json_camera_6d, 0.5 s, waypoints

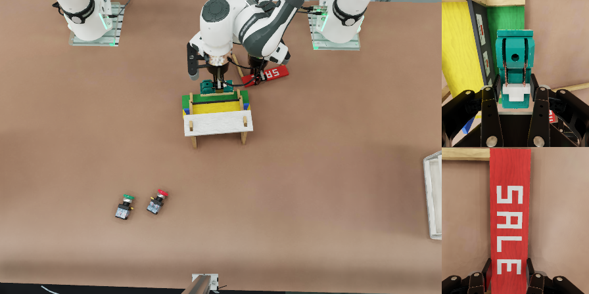R 137 -279 1184, 0 33 94, 31 90 -32, 46. L -7 -221 1049, 2 35 94, -6 -94 35, 45. Camera 1033, 0 -34 -94
{"right": {"position": [0.137, -0.279, 1.184], "rotation": [0.950, -0.292, 0.108, 0.311, 0.896, -0.316], "gripper": 0.046}, "left": {"position": [-0.007, -0.221, 1.049], "rotation": [-0.998, 0.066, 0.000, -0.061, -0.935, 0.349], "gripper": 0.045}}

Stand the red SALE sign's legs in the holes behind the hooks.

{"right": {"position": [0.137, -0.279, 1.184], "rotation": [0.950, -0.292, 0.108, 0.311, 0.896, -0.316], "gripper": 0.006}, "left": {"position": [-0.013, -0.216, 1.061], "rotation": [-0.998, 0.066, -0.015, -0.067, -0.940, 0.334], "gripper": 0.005}}
